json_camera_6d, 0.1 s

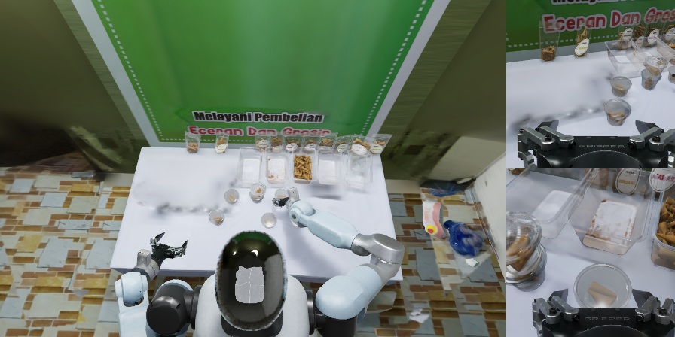R 147 140 1534, -18 -13 98, 96 -26 14, 88. L -311 275 1235, 27 -36 89, 95 25 -18, 104. Camera 1441, -2 -51 -86
{"right": {"position": [0.147, 0.140, 1.534], "rotation": [-0.235, -0.957, -0.171, 0.956, -0.259, 0.137], "gripper": 0.088}, "left": {"position": [-0.311, 0.275, 1.235], "rotation": [0.155, -0.899, -0.409, 0.951, 0.247, -0.183], "gripper": 0.104}}

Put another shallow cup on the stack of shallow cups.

{"right": {"position": [0.150, 0.137, 1.547], "rotation": [-0.234, -0.957, -0.170, 0.959, -0.256, 0.125], "gripper": 0.077}, "left": {"position": [-0.311, 0.275, 1.235], "rotation": [0.155, -0.899, -0.409, 0.951, 0.247, -0.183], "gripper": 0.104}}
